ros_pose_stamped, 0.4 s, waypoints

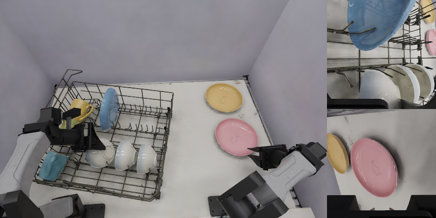R 168 -384 117, 61 9 -79, -79 -1 -61, 25. L 210 222 137, 28 -64 -71, -19 -77 61, 62. Camera -105 -21 844, 57 -3 -82, -6 -100 0
right_pose: {position: {x: 0.1678, y: -0.3835, z: 0.1168}, orientation: {x: -0.682, y: 0.655, z: -0.198, w: 0.258}}
right_gripper: {position: 0.0251}
left_pose: {position: {x: 0.2097, y: 0.2218, z: 0.1369}, orientation: {x: 0.925, y: -0.042, z: 0.167, w: 0.339}}
left_gripper: {position: 0.0620}

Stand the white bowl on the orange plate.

right_pose: {position: {x: 0.1687, y: -0.3833, z: 0.1174}, orientation: {x: -0.681, y: 0.654, z: -0.199, w: 0.260}}
right_gripper: {position: 0.0247}
left_pose: {position: {x: 0.2113, y: 0.2198, z: 0.1417}, orientation: {x: 0.921, y: -0.049, z: 0.171, w: 0.346}}
left_gripper: {position: 0.0216}
